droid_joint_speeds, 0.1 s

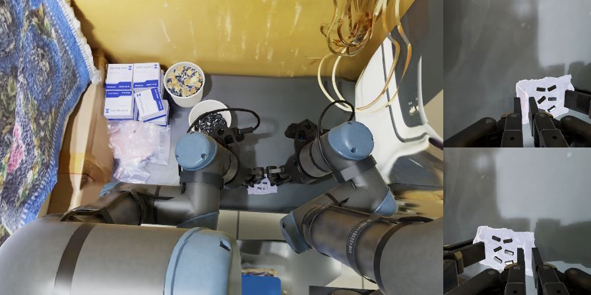R joints -58 -103 -148 -8 110 26, 325 -70 20, -5 37 -93, 11 -92 -38, 9. L joints -90 -98 -150 -19 69 -8, 317 -1 20, 5 -37 -93, 11 -92 37, 9. Camera 74 31 1014, 32 4 -95, 6 -100 -2

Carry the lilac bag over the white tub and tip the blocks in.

[0.00, 0.00, 0.00, 0.00, 0.00, 0.00, 0.92, 0.00, 0.00, 0.00, 0.00, 0.00, 0.00, 0.91]
